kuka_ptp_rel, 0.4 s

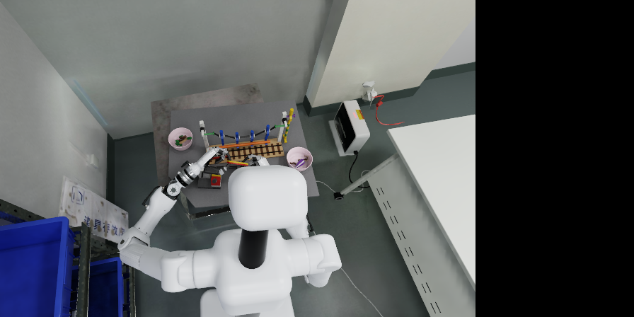R joints 0 -5 13 -116 22 -10 5, 402 -21 160, 16 95 26, 83 -27 48, 11, tips -38 132 187, -45 164 207, -50 121 152, -70 125 143, -91 131 136. L joints -35 39 -38 -102 21 -22 -9, 391 28 205, -30 -95 4, 83 -24 51, 11, tips 22 105 201, 22 152 212, 33 118 159, 55 122 155, 77 127 151. Camera -101 28 1124, 48 -3 -88, -11 -99 -2

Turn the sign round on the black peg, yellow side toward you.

R: PTP_REL {A1 -0.44, A2 -1.08, A3 0.64, A4 -0.18, A5 1.63, A6 -0.19, A7 -2.16}
R: GRIP(0.0)
L: PTP_REL {A1 0.35, A2 3.70, A3 1.00, A4 2.02, A5 8.00, A6 -0.81, A7 -3.81}
L: GRIP(25.2)
L: SET_thumb({thumb_x -0.2, thumb_y -3.7, thumb_z 0.7})
L: SET_index({index_x 0.0, index_y 3.8, index_z 1.1})
